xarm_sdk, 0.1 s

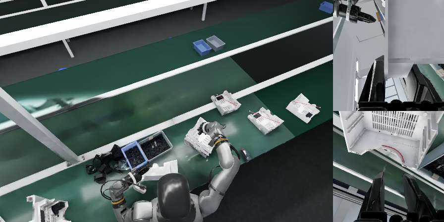R 401 -184 227, 50 25 -83, -73 63 -26, 21. L 207 113 211, 54 -83 -17, 13 28 -95, 19. Camera -104 32 1154, 57 -3 -82, -8 -100 -2
right.set_servo_cartesian([401.3, -183.7, 226.9, -162.8, 29.8, -122.1])
right.set_gripper_position(219)
left.set_servo_cartesian([207.3, 113.0, 210.7, -99.9, 14.8, -149.6])
left.set_gripper_position(198)

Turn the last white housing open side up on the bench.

right.set_servo_cartesian([401.3, -183.9, 226.8, -162.8, 29.7, -122.1])
right.set_gripper_position(232)
left.set_servo_cartesian([211.1, 68.9, 214.6, -110.0, 29.3, -168.1])
left.set_gripper_position(0)
